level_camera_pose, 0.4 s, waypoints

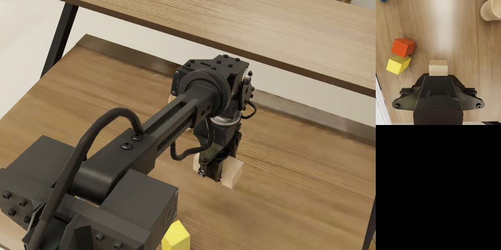R 43 500 355, -3 100 -5, 52 6 85, 29. Camera 604, 0 76 65, 100 0 0
R511625339497600495552506585029

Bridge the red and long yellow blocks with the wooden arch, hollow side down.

R496623324499600499579502562018
